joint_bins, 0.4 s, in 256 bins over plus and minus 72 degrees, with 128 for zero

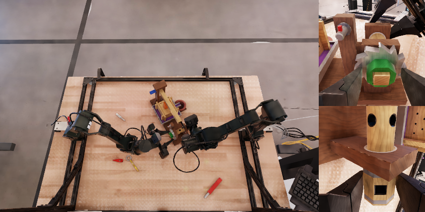R joints 16 100 53 -37 44 -14, 38 -143 78, 65 27 -71, 62 34 70, 32. L joints -14 124 51 51 -40 -14, -15 -36 75, 44 -86 -27, -89 -46 -1, 42. Camera -298 5 1043, 43 1 -90, 1 -100 -1

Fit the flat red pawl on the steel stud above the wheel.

128 128 129 128 128 128 62 124 124 122 128 125 127 137
